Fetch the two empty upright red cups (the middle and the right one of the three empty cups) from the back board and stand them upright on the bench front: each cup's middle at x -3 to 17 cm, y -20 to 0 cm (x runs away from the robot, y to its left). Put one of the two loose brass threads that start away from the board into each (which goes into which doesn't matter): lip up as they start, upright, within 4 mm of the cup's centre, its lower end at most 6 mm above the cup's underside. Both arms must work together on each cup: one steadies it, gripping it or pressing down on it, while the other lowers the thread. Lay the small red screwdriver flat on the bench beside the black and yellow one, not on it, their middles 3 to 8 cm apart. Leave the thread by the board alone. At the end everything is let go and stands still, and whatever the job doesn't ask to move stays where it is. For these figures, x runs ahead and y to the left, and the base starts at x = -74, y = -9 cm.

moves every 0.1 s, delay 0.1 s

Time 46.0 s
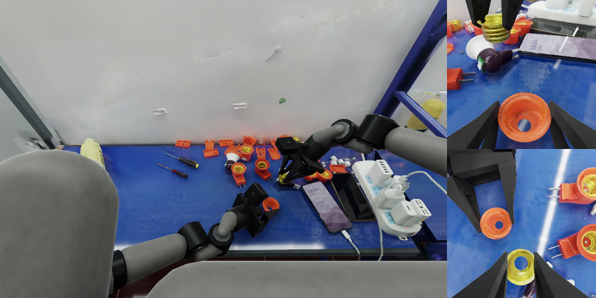C546 R535626341446582481469502595024e607557276 L531641332583526549550501414046e428588265

R490503486502495501504 L499500500500500500504
R492504490501496501500
R492505491502496500490
R491507489501496500490
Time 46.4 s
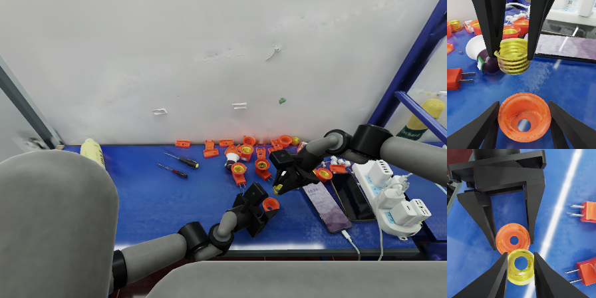C546 R532629334447582478463501593024e607557275 L531641332583526549550501414046e428588265

R491504491501496501504
R493502495502497501500
R493501496502497501490 Le500502495
R493502498 Le500502495
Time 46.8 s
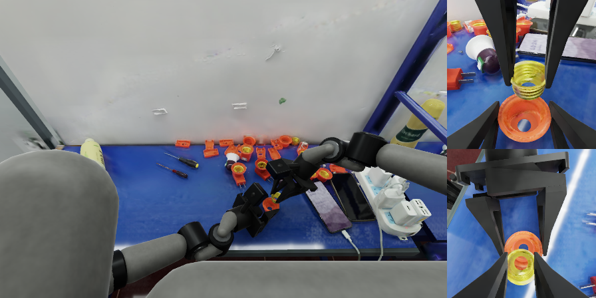C546 R530632330449582475459502591024e607558275 L531641332583525549550501413046e428588264

R495504500501499501504
R496504501
R497506501501499501490
R498504502
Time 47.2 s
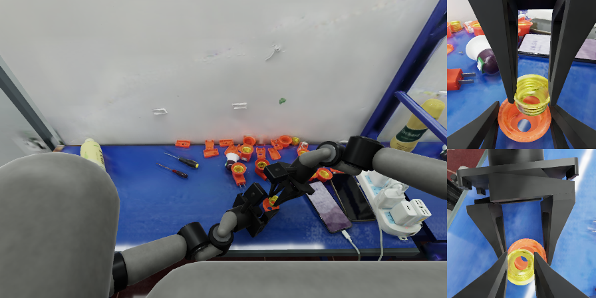C546 R529634329449582474457502590024e607560275 L531641332584525549550501414046e429589263

R497500502502500501504
R497498502
R498498503502500501490
R498498502
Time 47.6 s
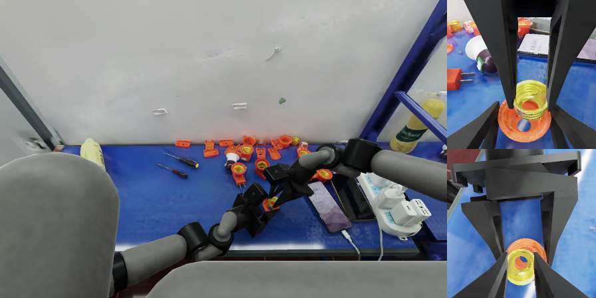C546 R529636329448582475458501591024e606561275 L531641332583525549550501414046e429589263

R498497502501500500504
R498497503
R498497503501499501490
R499497503
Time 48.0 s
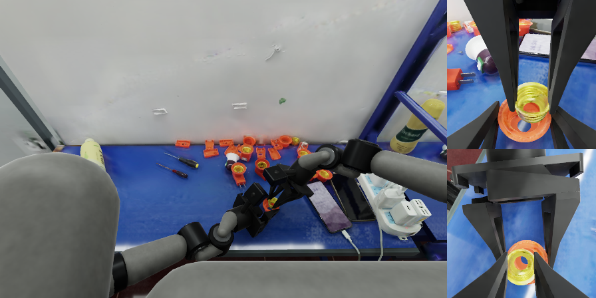C546 R528636329448582475458501591024e606561275 L531641332583525549550501414046e429589263

R499497503502500500504
R499497503
R499497503501500500490
R498497503
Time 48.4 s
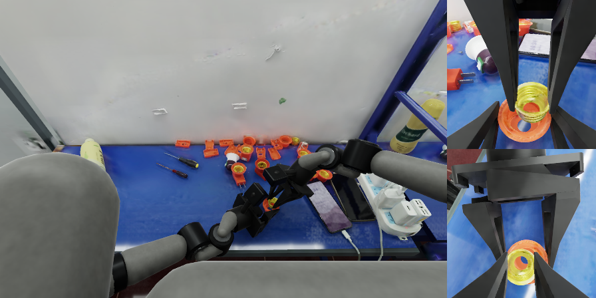C546 R528636329448582475457501590024e606561275 L531641332583525549550501414046e429589263

R498496503502499501504
R499497503
R499497504501500500490
R499497504
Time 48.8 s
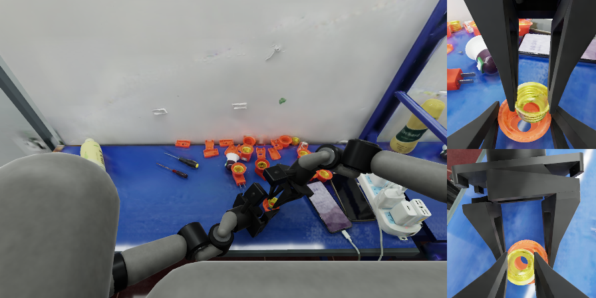C546 R528636329448582475457501590024e606561275 L531641332583525549550501414046e429589263

R499497503501500500504
R498496503
R498497503502499501490
R499497503
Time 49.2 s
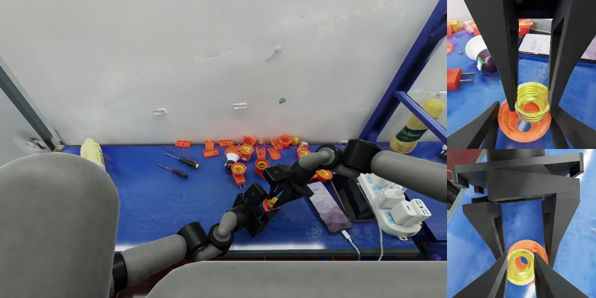C546 R528636329448582475457501590024e606561275 L531641332583525549550501414046e429589263

R499497503501500500504
R499497503
R499497503501500500490
R499497503
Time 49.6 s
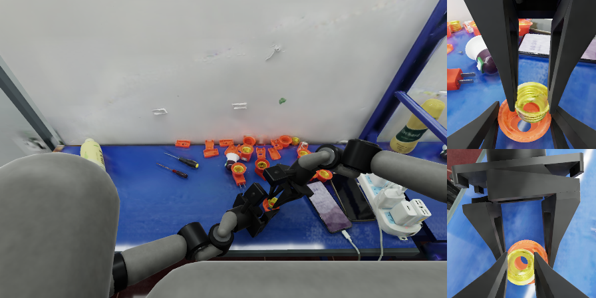C546 R528636329448582475457501590024e606561275 L531641332583525549550501414046e429589263

R499497503501500501504
R498498505
R497498507502500500490
R496500507
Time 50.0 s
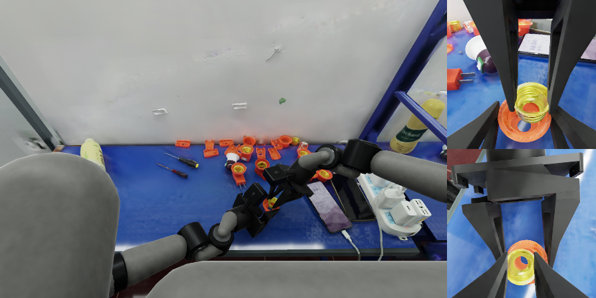C546 R528636329448582475457501590024e606561275 L531641332583525549550501414046e429589263

R497501506501499500504
R499502505
R499503503501500500490
R499501503
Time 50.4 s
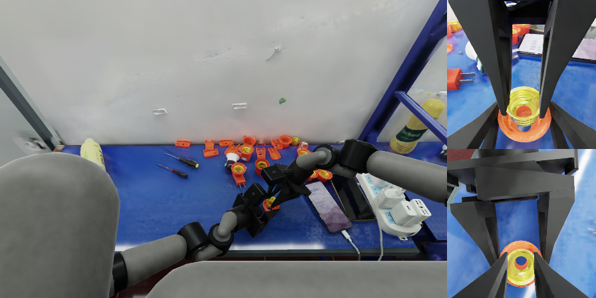C546 R528637330448582475458501591024e605562275 L531641332583525549550501414046e429589263

R499500503501500501504
R499498504
R499498503501499501490
R498497504
